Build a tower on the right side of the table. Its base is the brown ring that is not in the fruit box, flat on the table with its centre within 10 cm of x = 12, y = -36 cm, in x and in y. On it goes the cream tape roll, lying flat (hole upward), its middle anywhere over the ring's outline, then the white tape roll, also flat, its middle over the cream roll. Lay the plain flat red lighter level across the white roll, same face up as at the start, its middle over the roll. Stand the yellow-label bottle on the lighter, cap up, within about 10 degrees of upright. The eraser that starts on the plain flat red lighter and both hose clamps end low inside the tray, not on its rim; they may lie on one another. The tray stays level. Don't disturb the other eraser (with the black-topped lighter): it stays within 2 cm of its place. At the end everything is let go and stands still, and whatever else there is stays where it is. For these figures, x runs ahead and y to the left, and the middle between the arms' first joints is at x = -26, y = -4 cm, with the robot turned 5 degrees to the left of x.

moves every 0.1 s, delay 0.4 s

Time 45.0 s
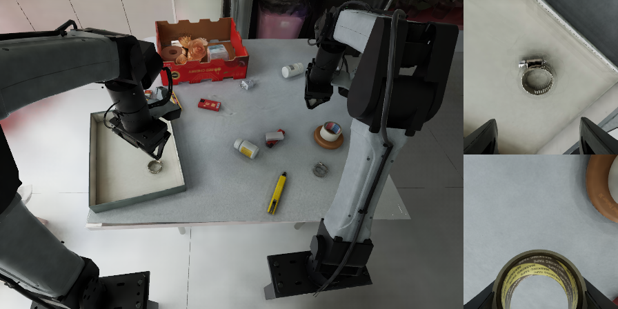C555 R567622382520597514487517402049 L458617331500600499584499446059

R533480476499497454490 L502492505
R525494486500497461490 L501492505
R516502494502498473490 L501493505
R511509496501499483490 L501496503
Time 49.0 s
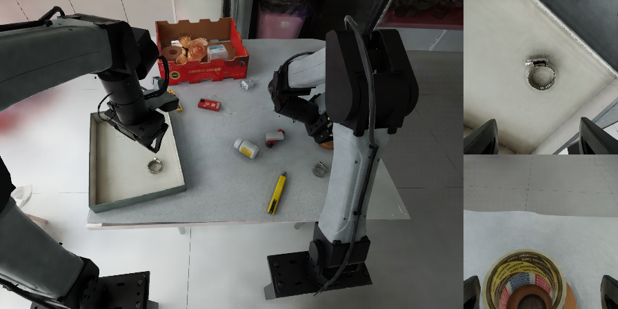C555 R581622361591540505508495400086 L457612333501600504586501449059

R416497521488468515508 L477494499509474495500
R416500522485464516508 L479496500508477496500
R414499522483460515500 L480497500507479496500
R413504522481458514500 L481498500506482496500
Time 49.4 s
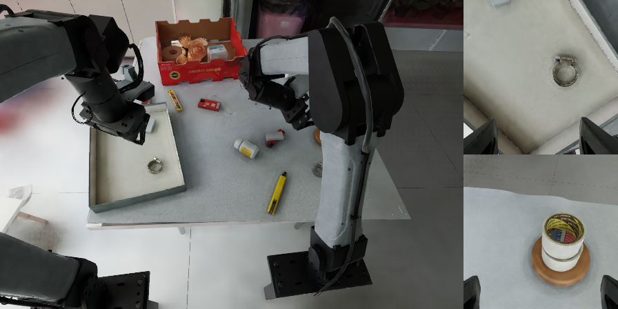C555 R560614367586546522526498403088 L449607333502598517595503469059

R411508521479456513500 L482499500505484497500
R411510521480457512500 L485500500503488497500
R410516521481458512500 L488501500502491498500
R418527520482462509500 L492504500501494499500
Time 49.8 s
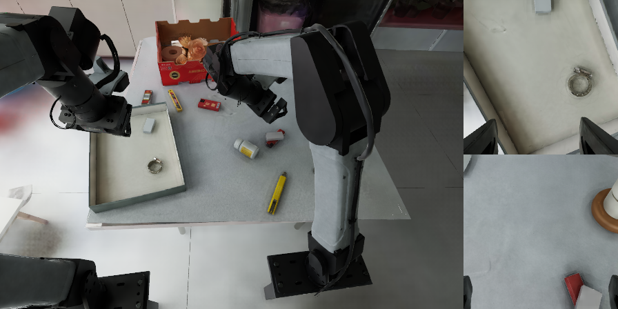C555 R533615374565562544559496419098 L442603334501596529600502492059

R424531519484467508500 L496505500500497499500
R444535517487474506500 L497507500
R459538515490479505500 L498507500
R477536511492486503500 L498507500
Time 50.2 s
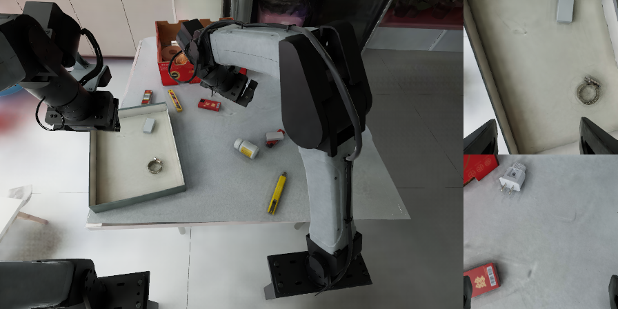C555 R507615382534576555586498449098 L437600334499594533600500504059

R487533510494490502500 L498507500
R491522507496494501500 L498506500
R495514506497496501500 L499505500
R497511505497498501500 L500503500
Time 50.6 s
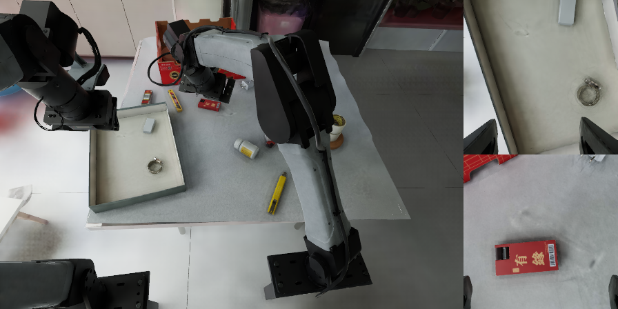C555 R492624387517583553596499471098 L437600334499594534600500505059

R497511505498498501500 L501503500
R498510505 L501502500
R498510505 L501502500
R498509504 L501502500
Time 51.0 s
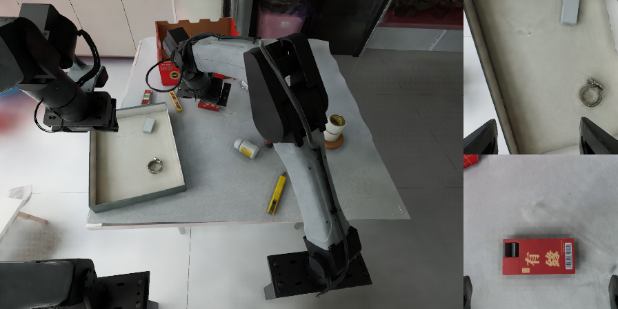C555 R490628388513585551597499476098 L436601334498594534600500506059

R498505503
R498500502
R498498502
R499498502
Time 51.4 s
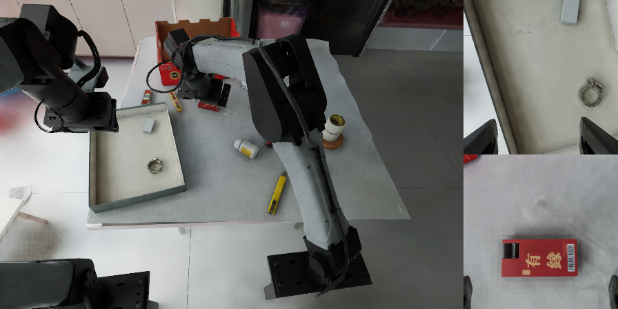C555 R490630388513586550597499477098 L436601334498594533600500506059

hold
hold
hold
hold
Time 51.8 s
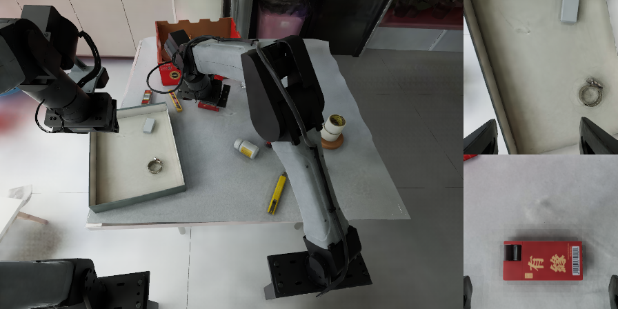C555 R489631389512586550598500478098 L436602334499594533600499506059

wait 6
R503508503
R505515506499501500500
R507520507
R506521505
R502515504
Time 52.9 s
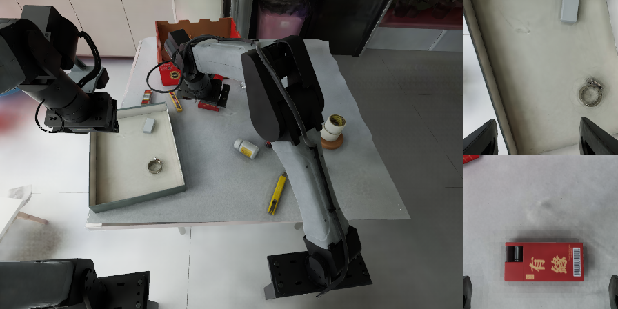C555 R489630389511586550598500478098 L436602334499594533600499506059

R500509502
R499505500
R499503499
hold
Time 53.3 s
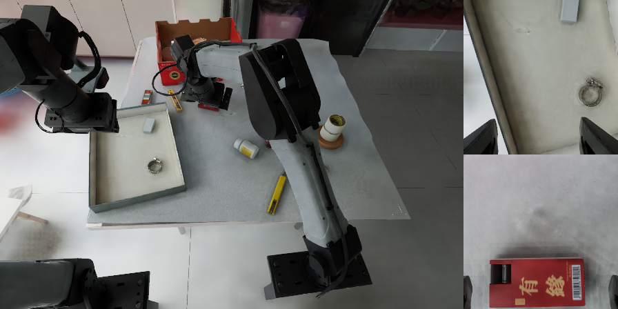C555 R491636392512586550597500476098 L436602334499594533600499506059

hold
R499501499
R499502499
R500501499
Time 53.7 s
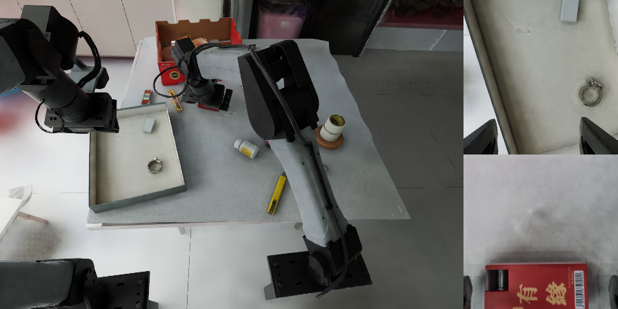C555 R491637392512586549597499477098 L436602334499594533600499506059

R500501499
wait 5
R501501499500500499461
R501501499500500499461
R501501499500500499482
R501501499500500499491
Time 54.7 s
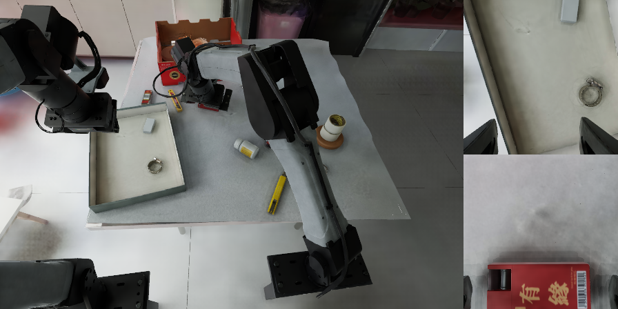C555 R491637392512586549597500477098 L436602334499594533600499506059

R501501499500500499491
R501501499500500500491
R502483499501501500490
R503464499502502501490
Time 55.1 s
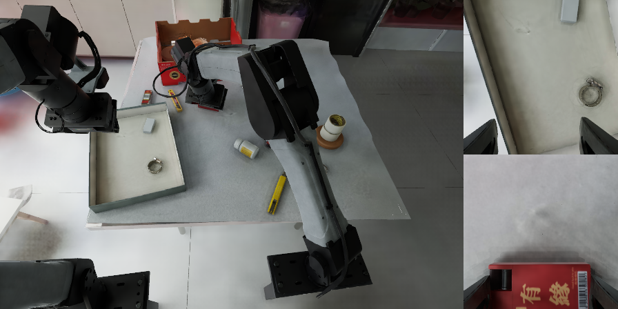C555 R491637392512586550597500477069 L436602334499594533600499506059

R525455492502508501490
R544446487503514501490
R564442484505521502490
R575443484507527503490
R580449482507531502490
R581456479507534501490
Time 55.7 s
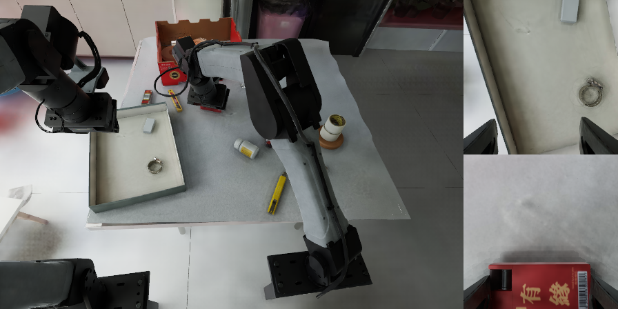C555 R495635389515588545597496476069 L436602334499594533600499506059

R580460478507535501490
R580461477508536501490
R581461477508536501490
R581461477508536500490
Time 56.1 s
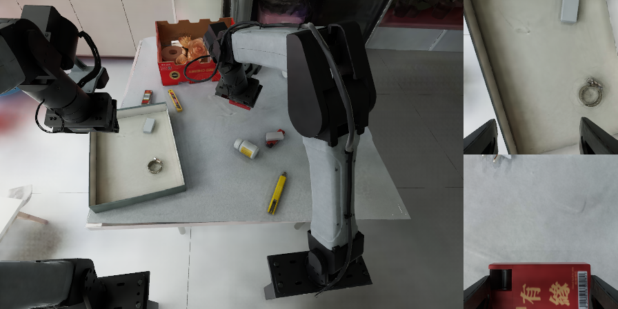C555 R519623382526588540588496452069 L436602334499594533600499506059

R580463476508534499490
R579466476508532499490
R573473476507527498490
R567479477506523498490
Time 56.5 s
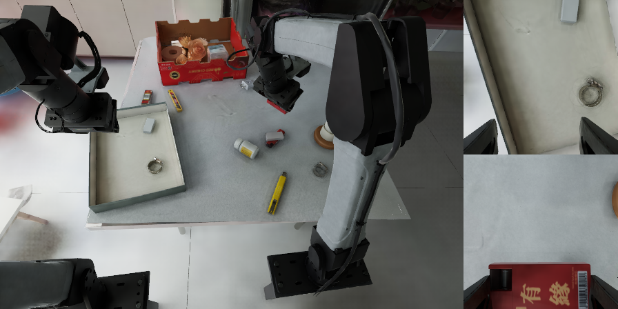C555 R545616373539588528565495424069 L436602334499594533600499506059

R548497482504517498490
R532512488503513498490
R515515495503508498490
R507512498503505498490
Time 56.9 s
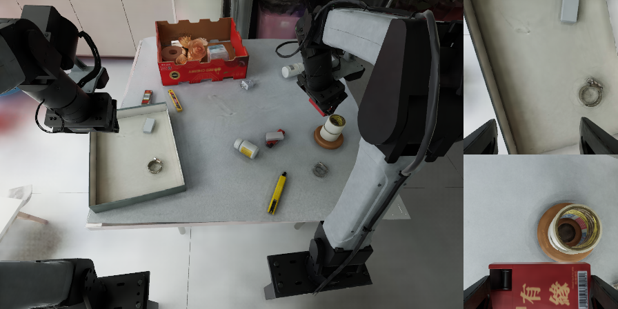C555 R571610367547587517537498407069 L436602334499594533600499506059

R504505500503503498490
R504501499502503498490
R504498499501503498490
R504497499501503498490
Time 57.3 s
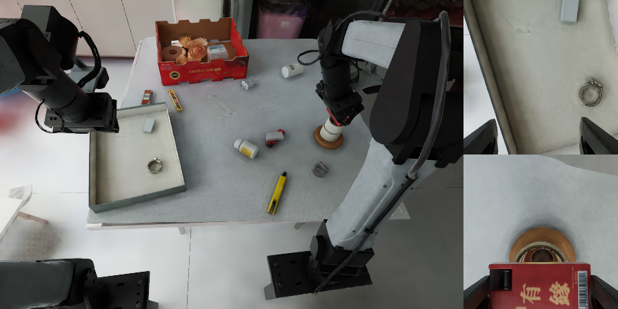C555 R580615363549587512526499404069 L436602334499594533600499506059

R504497499501503498490
R504497499501503498490
R504497499501502498490
R503497499
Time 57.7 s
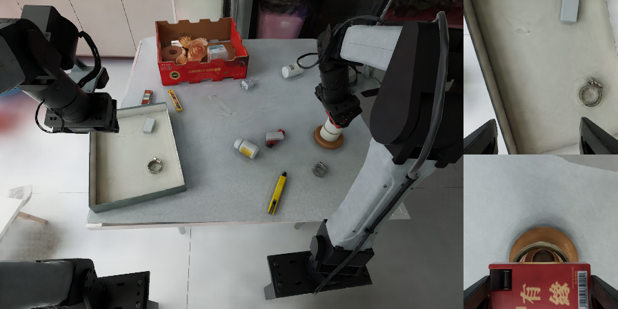C555 R580616363549586512526499403069 L436602334499594533600499506059

R502498500
hold
hold
hold
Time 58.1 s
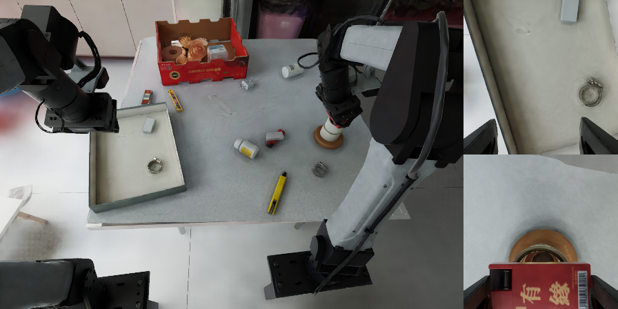C555 R581616363550586512524500403069 L436602334499594533600499506059

hold
R501502500
R503504501
R503505501
R501506500
R499506499499499500531
R499506499499499500531
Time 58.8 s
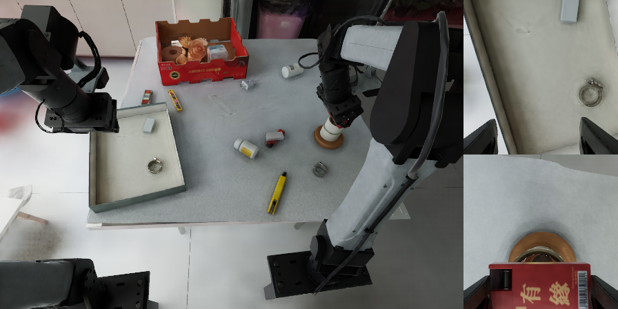C555 R582616363551585512524500403069 L436602334499594533600499506059

R499505500499499500518
R499505500
R499504500
R499504500
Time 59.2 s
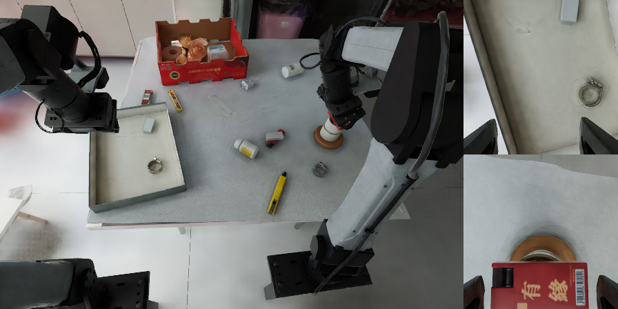C555 R583616363551585512523501403089 L436602334499594533600499506059

R493488499501498501500 L494497497500498500500
R487470499503497501500 L489493495500497500500
R475471478501493504483 L481487490501493500500
R465471463503489506483 L476482486501490500500
R460485445502483510477 L473474485503488500500
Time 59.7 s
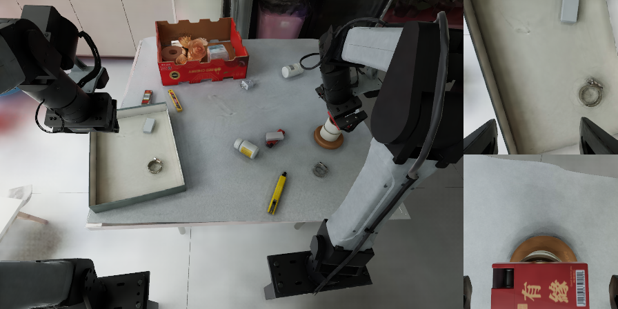C555 R583617363551585513523501403098 L436602334499594533600499506059

R460504435499479512485 L471469486504486501500
R466522440497478512492 L472467490506487501500
R469528451498479512500 L474467493506488502500
R478533468497483510500 L478470493505490502500
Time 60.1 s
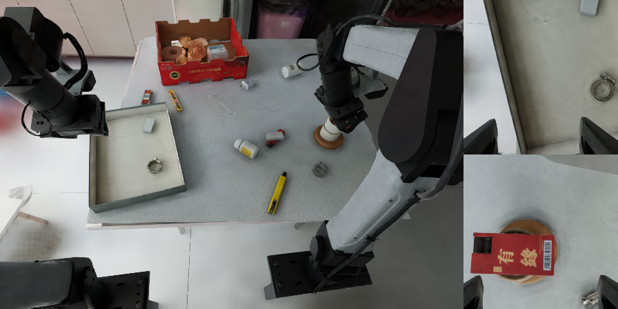C555 R577612354549586514528499404078 L430602330496596529599499515059

R485535480497485508500 L481472494505492502500
R491530493498489506500 L484475495505494502500
R494524497497492505500 L487477496505496502500
R496512501499495504500 L491480499505498502500
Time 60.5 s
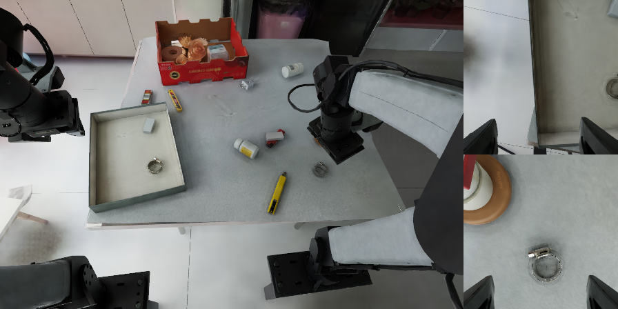C555 R570619333539590518544499410066 L422597325493596528596499528059

R496507500498496504500 L495482500505500502500
R495502499499497504500 L497483501504501502500
R494501501500497503500 L498483501504501502500
R494500501500498503500 L498483501504501502500
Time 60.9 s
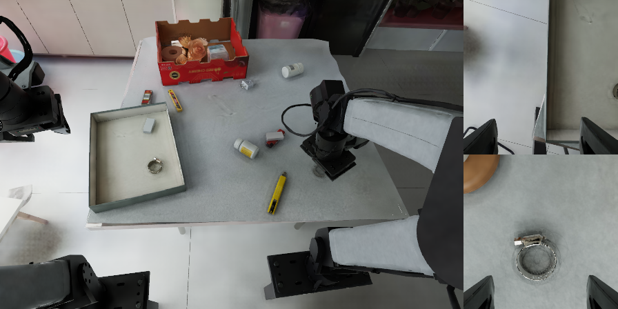C555 R568629330534592520552499414066 L418594323491596528594499535059

R495500501500498503500 L498484501504501502500
R495500501500498503500 L498487501504501502500
R496500501 L499492500
R498499501 L499496500
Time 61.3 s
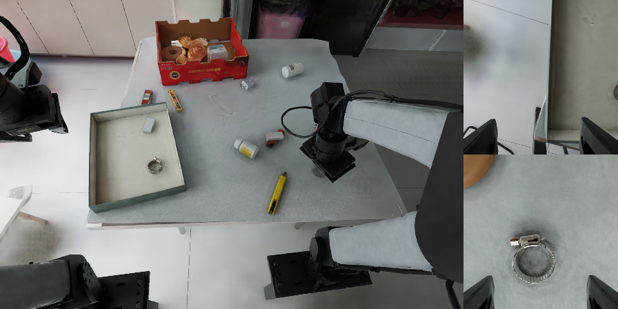C555 R568630330533593519553499415066 L417593323490595528593499535059

hold
hold
hold
hold
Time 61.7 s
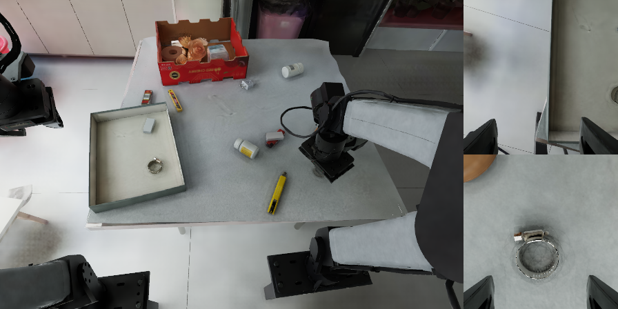C555 R567630330530593519554500416066 L417589323489594532594499535059

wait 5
R503506503
R505513505
R505519504
R505525497497500500500
R503522494496500500500
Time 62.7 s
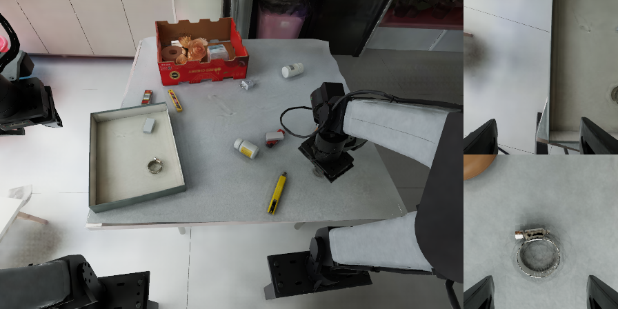C555 R567630330530593519554500416066 L416589323489594532594499535059

R502517494496500500500
R500512494497500500500
R500509494
R500508494
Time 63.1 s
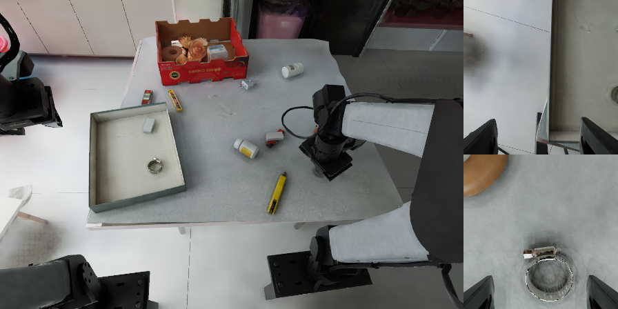C555 R569634333530593522554503416066 L416589323489594532594499534059

R500508494
R500507495
R500506495
R500503498
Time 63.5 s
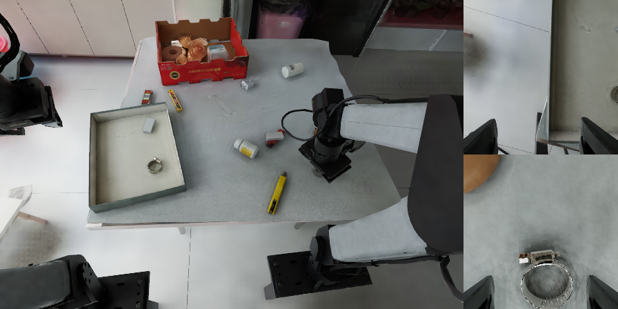C555 R569635333530593522554502416066 L416589323489594532594499534059

R500502499
hold
hold
hold
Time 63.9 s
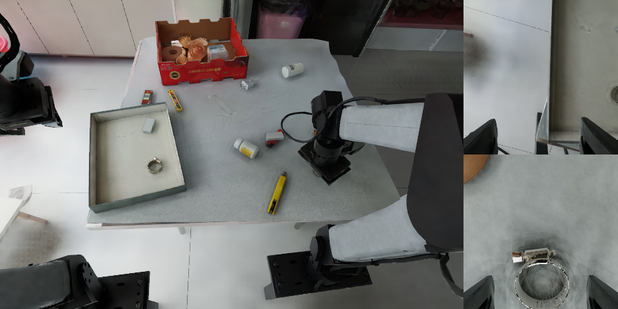C555 R569637332530593520554501416066 L416589323489594532594499534059

hold
R500500500500500500460
R500500500500500500460
R500500500500500500481
R500500500500500500491
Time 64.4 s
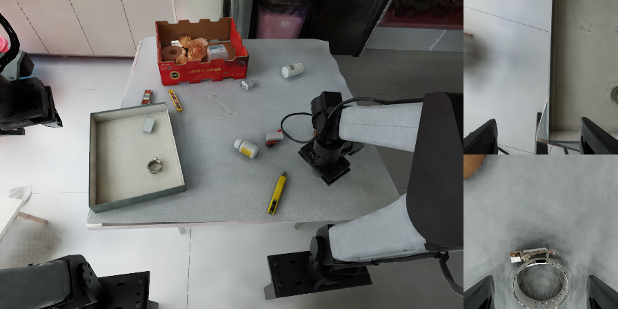C555 R569637332530593520554500416066 L416589323489594532594499534059

R500500500500500500491
R500500500500500500491
R499482504502498500490
R499464508504497500490
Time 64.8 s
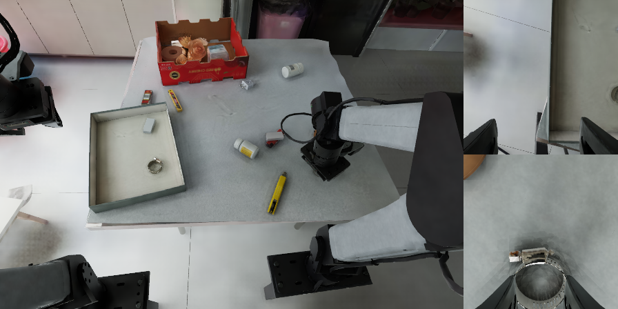C555 R569637332530593520554500416035 L416589323489594532594499534059

R480449512506490500490
R461439523510483500490
R437451523507474501490
R424465521505470501490
R417476518503466500490
R415482516502464500490
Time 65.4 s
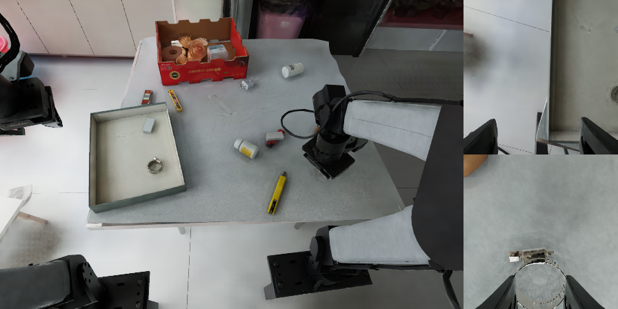C555 R566630330529594519558498419035 L416589323489594532594499534059

R414484515502461500490
R413484514503458500490
R410484514503455501490
R409484514503453501490
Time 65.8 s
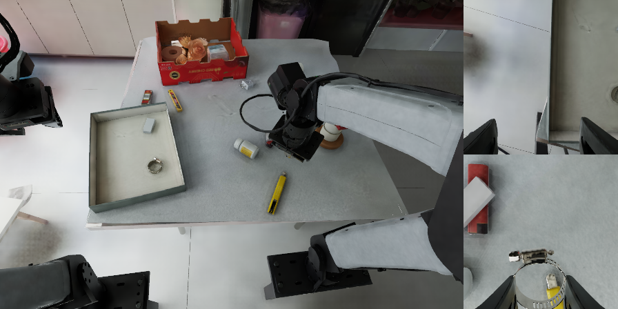C555 R542621336520593530584500445035 L416589323489594532594499534059

R408484513502452501490
R407484511502451501490
R406484510502452501490
R405485509502452501490
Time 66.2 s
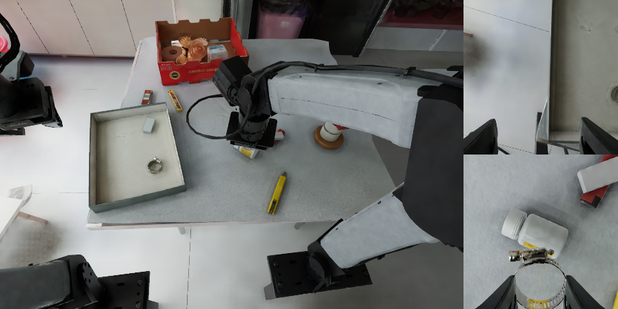C555 R515619340505593536599500487035 L416589323489594532594499534059

R406489508501455501490
R408493505501457501490
R422507502501464501490
R435518499501469502490
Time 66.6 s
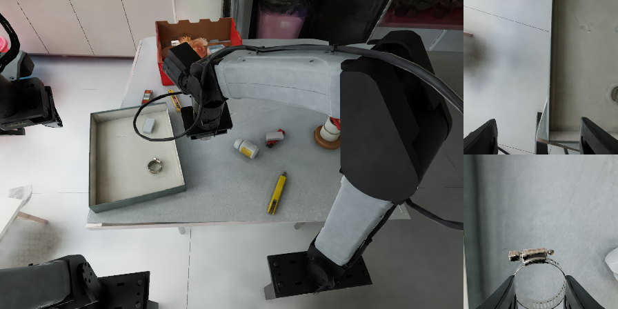C555 R487617346488593535594499534035 L416589323489594532594499534059

R462531494499478501490
R479537493499485501490
R490531492499491501490
R496528490498494499490
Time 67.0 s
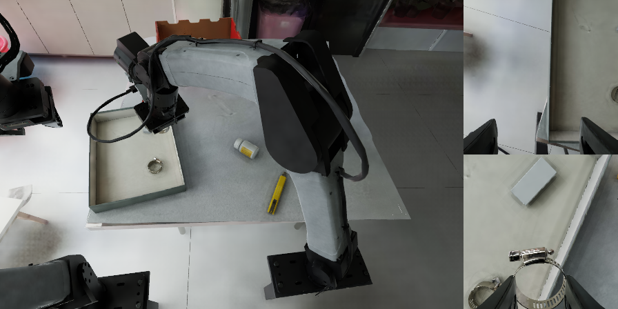C555 R461620350477593528574498567035 L416589323489594532594499534059

R496519490498496499490
R495510492498497500490
R494504492498497500490
R494502493498497501490
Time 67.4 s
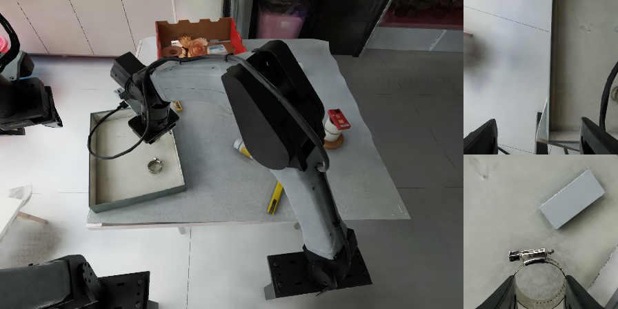C555 R455631351472593525564498577035 L416589323489594532594499534059

R494502493498497501490
R494502493
R495502494
R496501495
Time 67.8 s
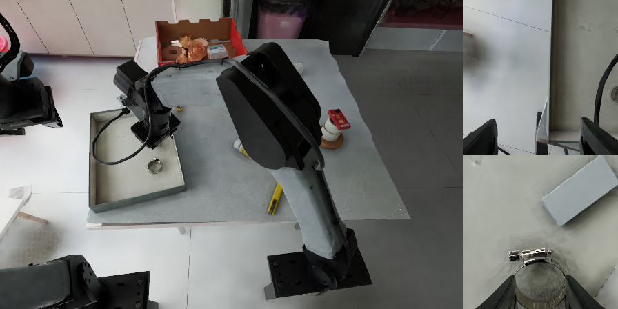C555 R456634350473593524563498577035 L416589323489594532594499534059

R497499497
R498498499
hold
hold
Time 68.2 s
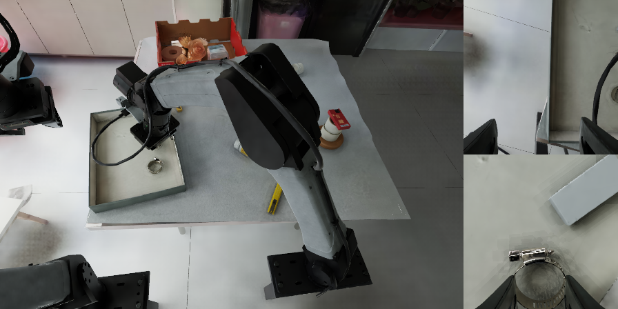C555 R455635349472593523562500578035 L416589323489594532594499534059

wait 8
R499499501501501500526
R499499501501501500526
R499499501501501500516
R500499502
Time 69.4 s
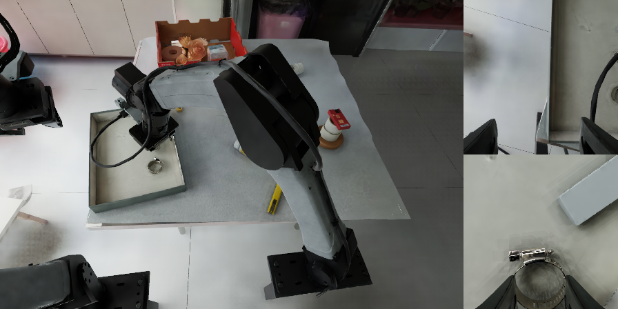C555 R455635349472593522561500579035 L416589323489594532594499534059

R500499502
R500499502
R501481501501500501500
R502462500502500503500
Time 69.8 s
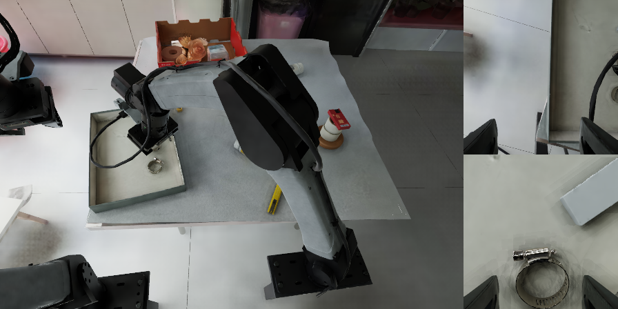C555 R454635348471593522561500579060 L416589323489594532594499534059

R518449499500500500500
R532438499499500497500
R549438504497499494500
R564447513496499492500
R576467516492498487500
R580483515489497484500
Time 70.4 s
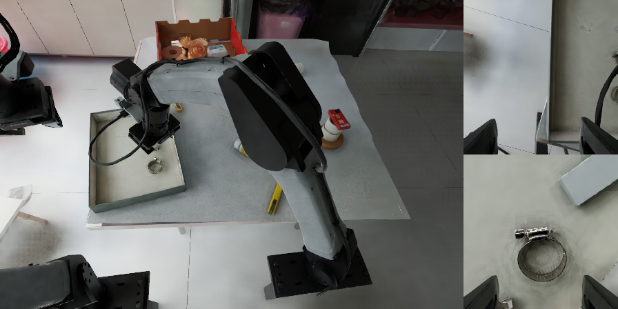C555 R459630345477596517561500579060 L416589323489594532594499534059

R578489513489495484500
R576492513490494484500
R572499510491494485500
R569505507492494486500
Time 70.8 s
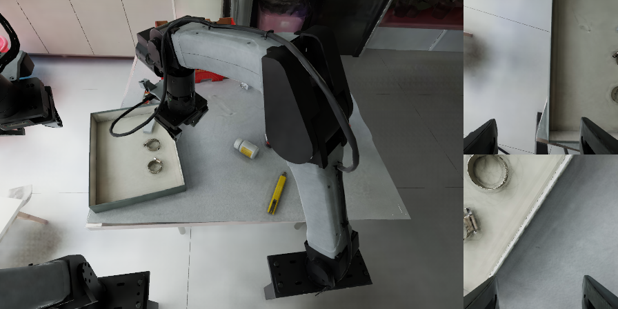C555 R481617346493600506562499578060 L416589323489594532594499534059

R554518502493495489500
R544529496493495490500
R529528493494496493500
R519524494496497495500
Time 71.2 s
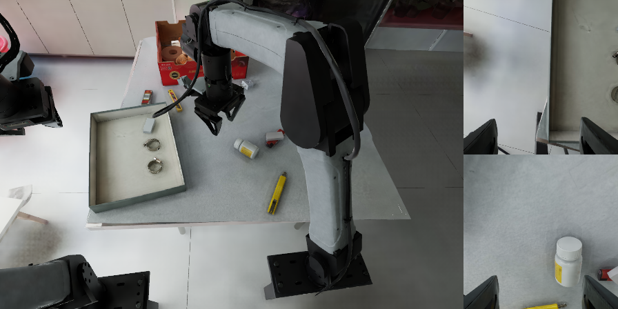C555 R504614350509599494561499579060 L416589323489594532594499534059

R514516495497498497500
R512512494497499497500
R512508495497499497500
R511507495498500497500
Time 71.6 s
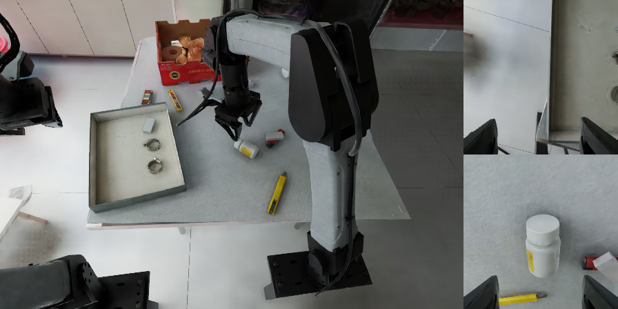C555 R515621350517598489559499581060 L416589323489594532594499534059

R511507496498500498500
R511506495498500498500
R509503497
R505500499
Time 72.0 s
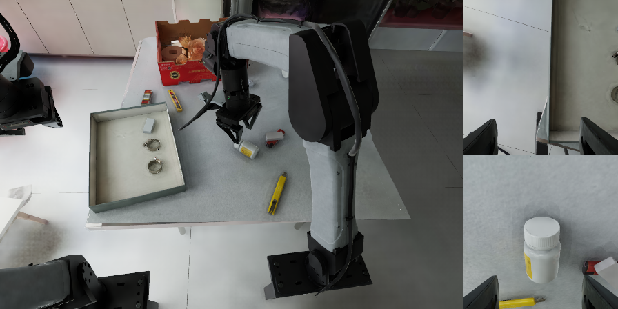C555 R516623350518598489558499582060 L416589323489594532594499534059

hold
hold
R500498500
R500498500
